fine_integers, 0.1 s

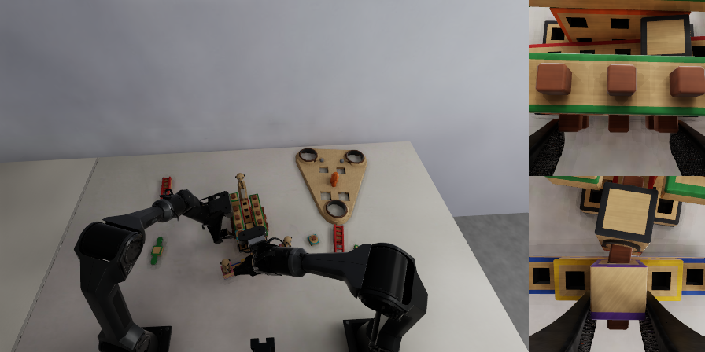R 207 -7 77, 31 15 -94, 33 -94 -4, 31. L 345 92 67, 13 -50 -86, -98 -19 -3, 77. Camera -96 -35 887, 62 0 -79, -3 -100 -3
20689,-719,7720,-29603,-4934,-5111,3086,34498,9186,6718,21210,-17590,6174,7713

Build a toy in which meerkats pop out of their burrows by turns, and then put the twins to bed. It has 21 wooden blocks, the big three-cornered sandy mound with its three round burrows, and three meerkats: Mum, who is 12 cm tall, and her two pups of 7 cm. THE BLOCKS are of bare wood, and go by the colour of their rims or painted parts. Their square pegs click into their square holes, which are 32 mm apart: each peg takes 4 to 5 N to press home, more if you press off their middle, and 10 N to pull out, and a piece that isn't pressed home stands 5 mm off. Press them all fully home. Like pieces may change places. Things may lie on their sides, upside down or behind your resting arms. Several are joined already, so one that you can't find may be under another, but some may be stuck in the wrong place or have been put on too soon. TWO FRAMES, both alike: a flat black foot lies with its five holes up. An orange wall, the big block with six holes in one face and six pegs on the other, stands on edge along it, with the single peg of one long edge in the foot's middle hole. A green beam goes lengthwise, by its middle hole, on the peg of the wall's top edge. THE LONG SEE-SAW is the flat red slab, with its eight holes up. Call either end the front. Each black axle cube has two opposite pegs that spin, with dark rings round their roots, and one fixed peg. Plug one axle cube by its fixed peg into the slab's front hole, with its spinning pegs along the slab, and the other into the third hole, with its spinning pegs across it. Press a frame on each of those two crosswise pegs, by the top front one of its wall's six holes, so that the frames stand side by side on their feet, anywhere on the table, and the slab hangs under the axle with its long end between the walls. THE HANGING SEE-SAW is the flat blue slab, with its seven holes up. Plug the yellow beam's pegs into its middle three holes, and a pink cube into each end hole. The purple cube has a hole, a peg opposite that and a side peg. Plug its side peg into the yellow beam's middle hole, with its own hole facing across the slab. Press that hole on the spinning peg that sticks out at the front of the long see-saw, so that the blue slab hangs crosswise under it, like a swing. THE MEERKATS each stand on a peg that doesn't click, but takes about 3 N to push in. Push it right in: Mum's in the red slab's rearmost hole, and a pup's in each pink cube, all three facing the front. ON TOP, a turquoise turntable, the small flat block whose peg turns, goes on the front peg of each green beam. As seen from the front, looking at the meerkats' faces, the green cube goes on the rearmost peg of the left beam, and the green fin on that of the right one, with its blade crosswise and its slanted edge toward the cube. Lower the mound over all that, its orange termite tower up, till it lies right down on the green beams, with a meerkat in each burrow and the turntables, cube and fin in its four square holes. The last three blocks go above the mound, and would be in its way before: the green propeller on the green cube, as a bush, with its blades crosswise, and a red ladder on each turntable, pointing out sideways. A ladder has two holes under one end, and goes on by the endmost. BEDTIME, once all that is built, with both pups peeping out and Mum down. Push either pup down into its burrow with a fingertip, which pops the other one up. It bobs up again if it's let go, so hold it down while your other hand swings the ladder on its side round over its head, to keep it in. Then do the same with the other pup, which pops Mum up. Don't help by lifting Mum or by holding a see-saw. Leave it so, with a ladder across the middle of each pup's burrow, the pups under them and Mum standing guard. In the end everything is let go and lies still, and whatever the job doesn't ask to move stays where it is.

20142,-1532,7420,-30065,-5098,-4307,0,34774,9278,6699,21296,-17706,6303,3568
